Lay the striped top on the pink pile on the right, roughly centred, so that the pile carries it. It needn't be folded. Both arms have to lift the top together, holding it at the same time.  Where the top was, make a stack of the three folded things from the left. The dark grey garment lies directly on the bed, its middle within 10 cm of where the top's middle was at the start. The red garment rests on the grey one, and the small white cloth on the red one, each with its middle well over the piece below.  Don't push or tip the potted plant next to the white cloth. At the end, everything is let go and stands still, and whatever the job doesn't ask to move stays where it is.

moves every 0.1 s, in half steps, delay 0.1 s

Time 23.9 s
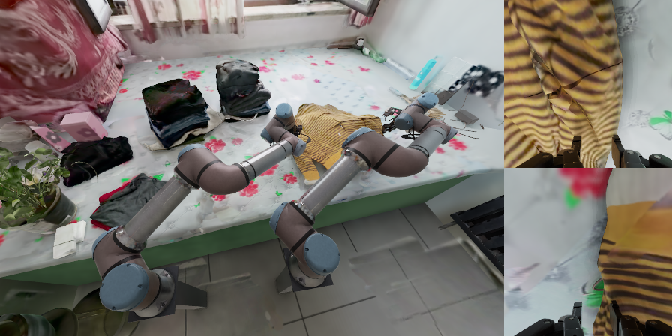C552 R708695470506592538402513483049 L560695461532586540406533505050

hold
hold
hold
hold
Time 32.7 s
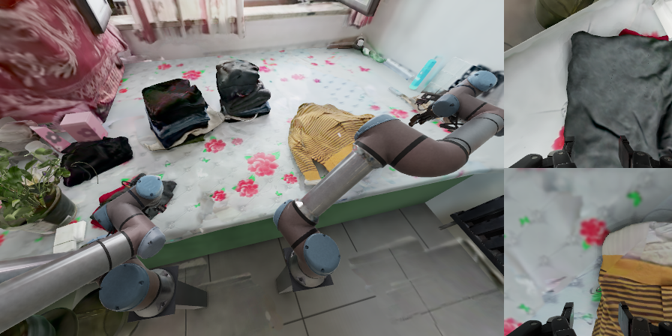C552 R713657441506592538402513483051 L380692342455587523423450539050

L504544501500496500500
L504548501
L504550499500494500500
L504550499
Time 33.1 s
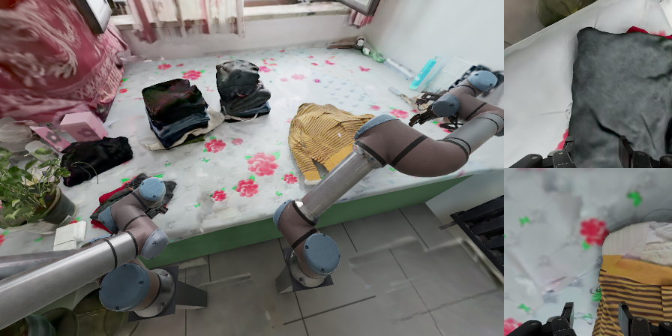C552 R713657441506592538402513483051 L380697342455586522422450538050

L504538499
L504526499500498500460
L504516501500498500460
L502508500500498500460
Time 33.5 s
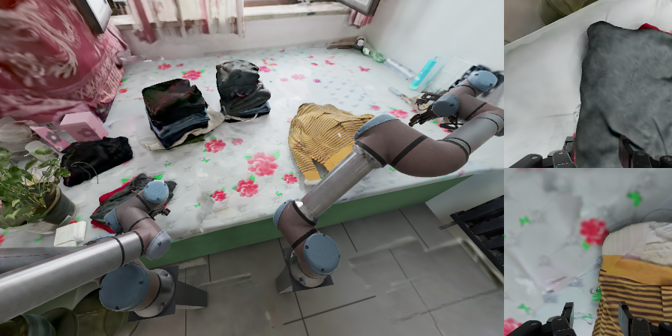C552 R713657441506592538402513483051 L380702342454586521422450536050

L502504500
L502504500498500500463
L502502500498500500479
L502502500498500498488
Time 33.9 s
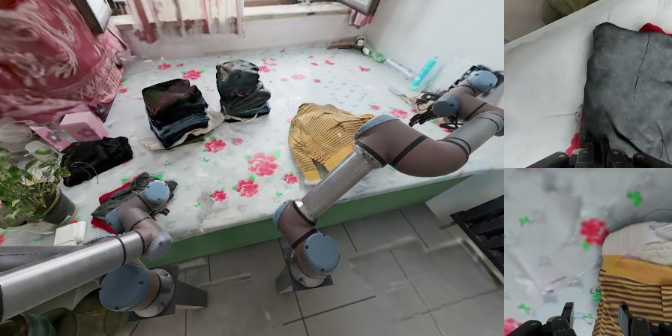C552 R713657441506592538402513483051 L380702342454586521421449536011

L502500500500500498489
L502500500500500498489
hold
hold
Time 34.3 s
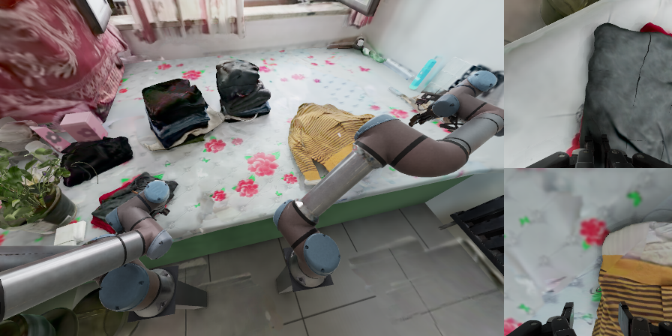C552 R713657441506592538402513483051 L381703342455587521421450536010

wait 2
L510486502
L520472501
L550448507499490496490
L580428510497480491490
L603414512496472487490
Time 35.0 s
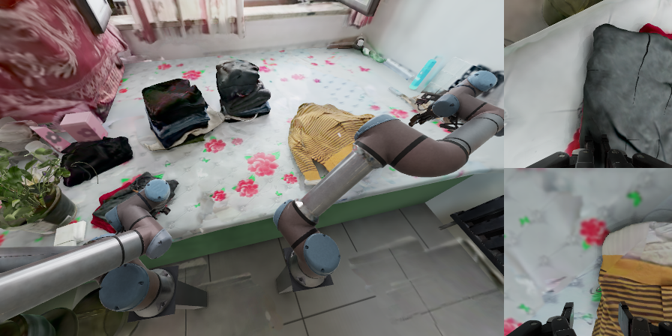C552 R713657441506592538402513483051 L384699343455587520420451534010

L619408515495466483490
L627406514495462483490
L631406515495460481490
L636408513495458481490
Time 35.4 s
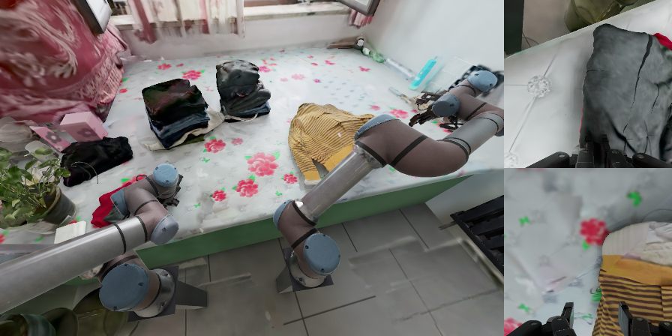C552 R713657441506592538402513483051 L398688345459591512412458523010

L638408514493458481490
L606430510495468485490
L572452506495478491490
L542474503497488495490
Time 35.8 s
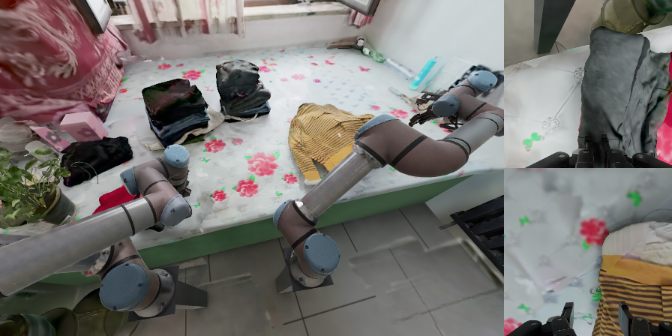C552 R713657441506592538402513483051 L412679346465593505407464511010

L522486502498494498490
L510494502
L506498501
hold
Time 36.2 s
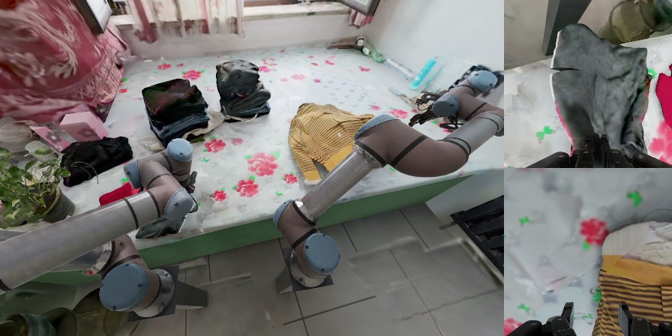C552 R713657441506592538402513483051 L415676346466594503406466507010

hold
hold
hold
hold
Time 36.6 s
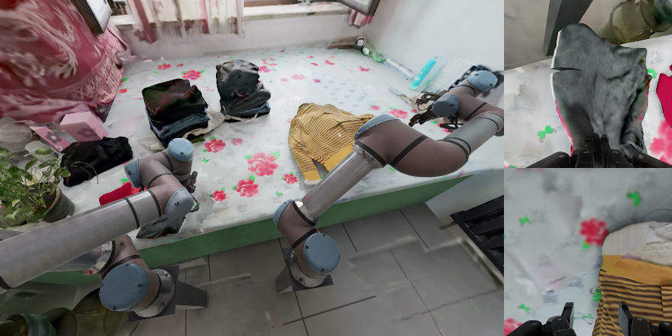C552 R713657441506592538402513483051 L416676346466594502406466507010

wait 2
L503498505
L517490517502496500490
L540478537502490498490
L570464563505484495490
L600454588507476493490
L628448614508470491490
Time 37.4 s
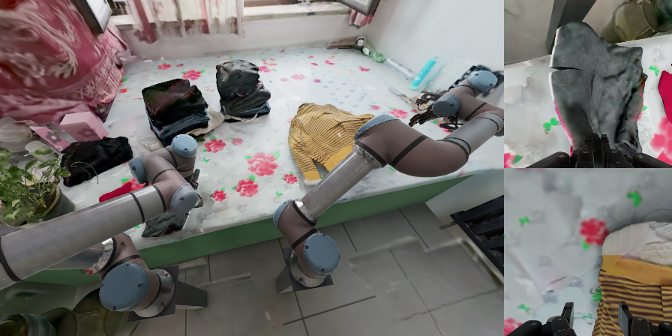C552 R713657441506592538402513483051 L421674351467594502406467503010

L654446640508464489490
L677452661508458489490
L694460680510454488490
L652474642508462489490
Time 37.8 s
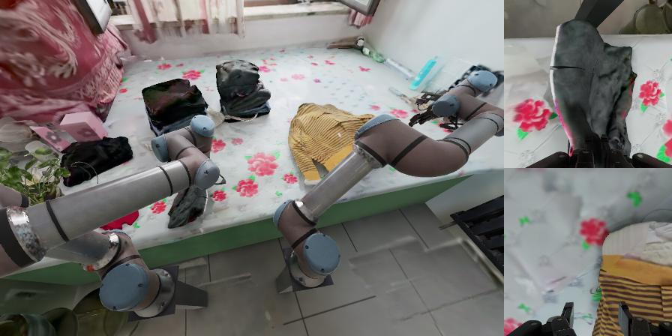C552 R713657441506592538402513483051 L440667368471596501405471488010

L660486652508460489490
L667500661508458489490
L684516678508452487490
L648518643506462491490
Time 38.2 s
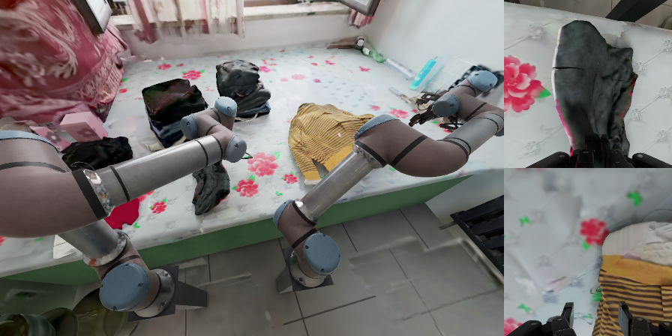C552 R713657441506592538402513483051 L461666387475597500407476471010

L653532648506460489490
L653548650504458489490
L659564660504454489490
L661580662504452489490
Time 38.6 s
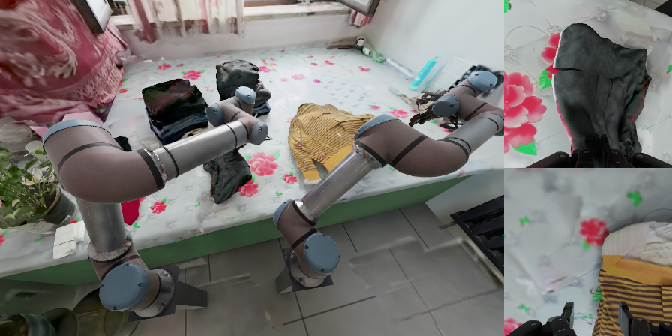C552 R713657441506592538402513483051 L480670406480598498413481455010

L652590654504452489490
L636596639504456489490
L617594622504460490490
L594588600503466492490
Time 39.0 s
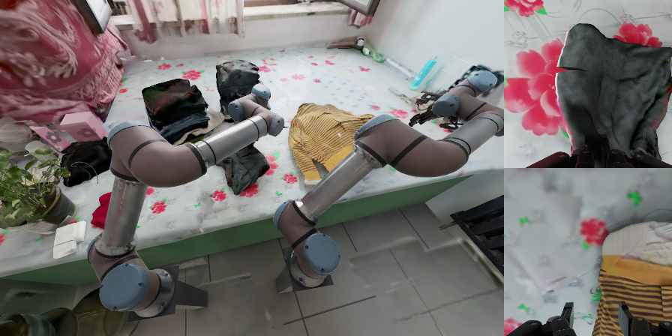C552 R713657441506592538402513483051 L498680424485599497422486439010

L574576578501472494490
L551558556501480496490
L530538536501486496490
L517522521500492498490
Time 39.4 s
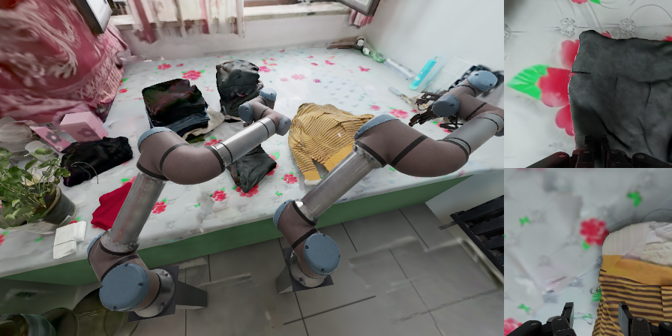C552 R713657441506592538402513483051 L506689432487599496429488431010

L506512511
L503506507
L501504504
hold
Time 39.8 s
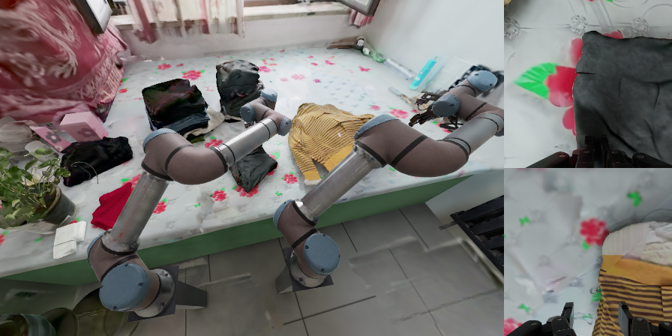C552 R713657441506592538402513483051 L507690434488599496430489430010

hold
hold
hold
L504510503
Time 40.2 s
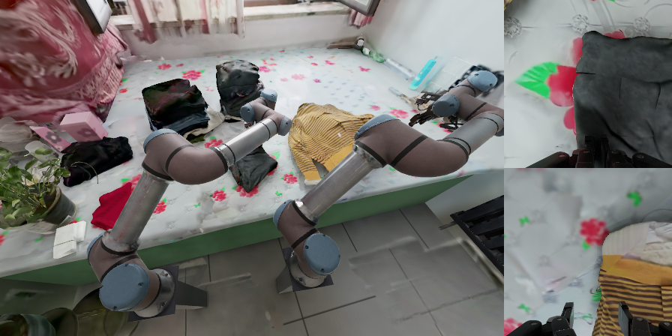C552 R713657441506592538402513483051 L507690434488599496430489429010

L507520507
L512530510
L516536515
L518540515
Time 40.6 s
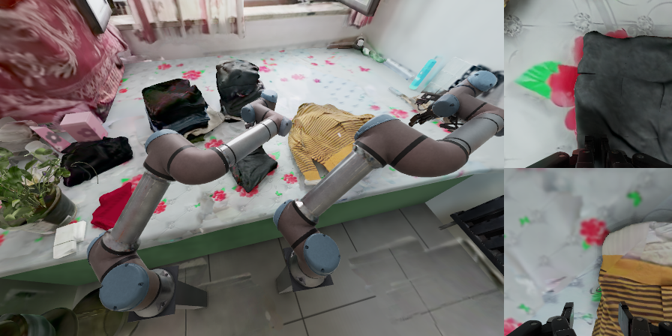C552 R713657441506592538402513483051 L508693435488599496430489429010

L519540518
L519542518
L519542518
L516534513
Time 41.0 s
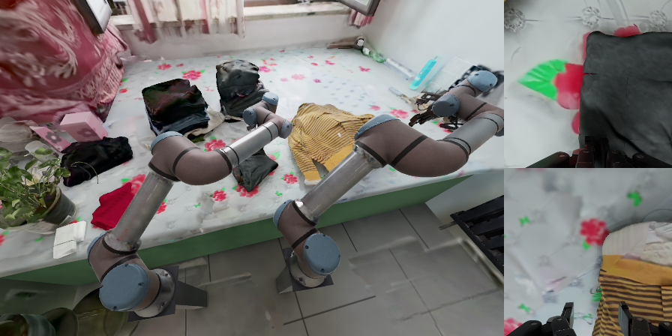C552 R713657441506592538402513483051 L510698437488599496430489429010

L513524508500500500540
L507514505500500500540
L506506503500500500540
L504502501500500500540
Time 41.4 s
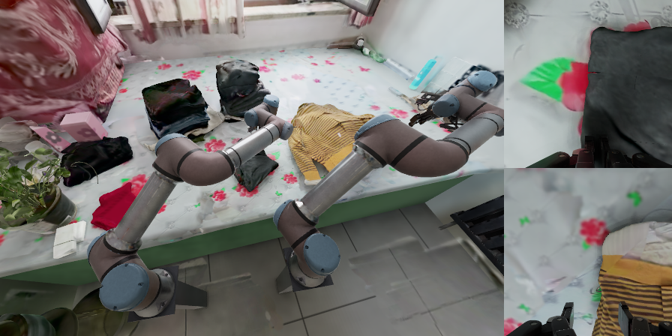C552 R713657441506592538402513483051 L511700438488599496430489429015

L502502498500500500531
L502500498500500500515
hold
hold
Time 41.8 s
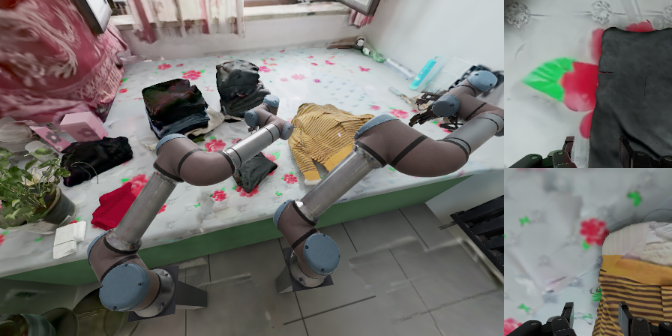C552 R713657441506592538402513483051 L511701438488599496431489429050

hold
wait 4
L498476500
L496454497
L484418487
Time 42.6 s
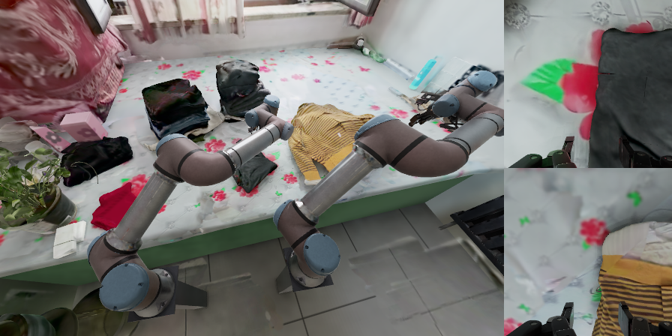C552 R713657441506592538402513483051 L512700438488599496431488429050

L475384477
L458370460
L442366445
L428372433
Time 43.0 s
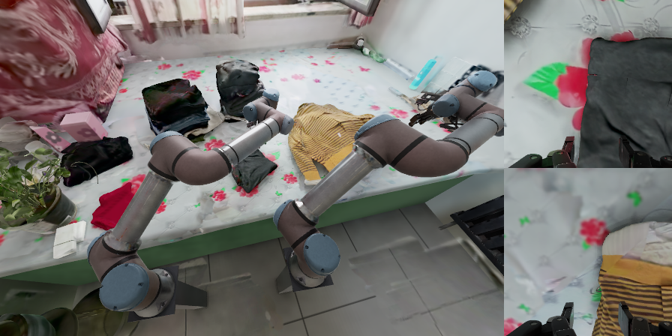C552 R713657441506592538402513483051 L509687435488599496430489429050

L418378423
L432410437
L451438457
L470464476
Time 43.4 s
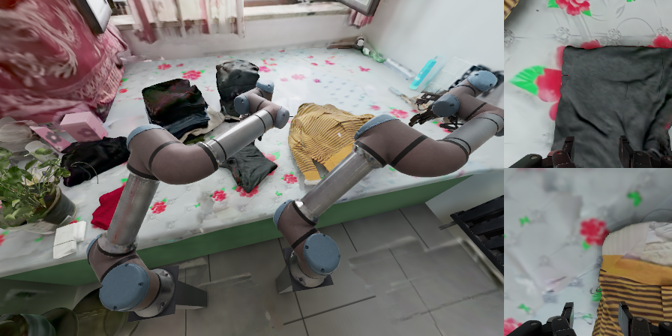C552 R713657441506592538402513483051 L500674426488599496430489429050

L484480489
L490490496
L494494499
L496496501
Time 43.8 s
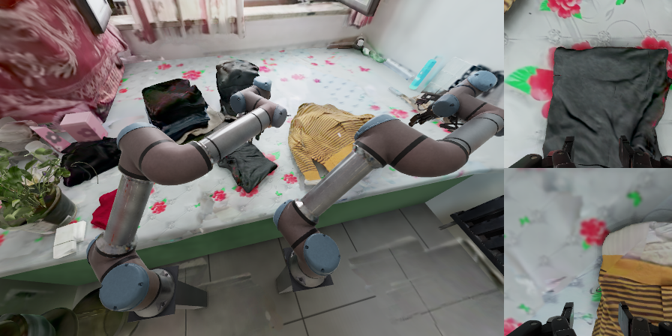C552 R713657441506592538402513483051 L499672425488599496430489429050

hold
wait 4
L491502503
L458504507500502502500
L411508511499504504500
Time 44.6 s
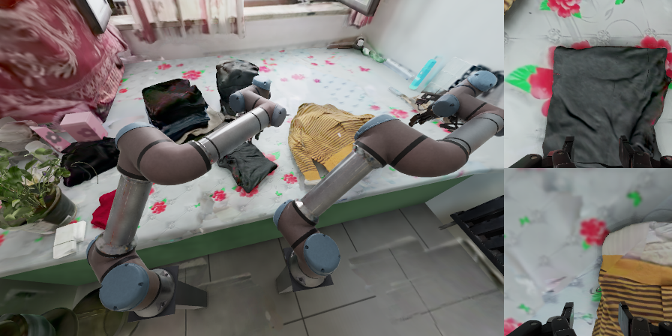C552 R713657441506592538402513483051 L498672425488599496430489429050

L348512512499506506500
L285516509497506508500
L226524497496508511500
L274520493496506510500
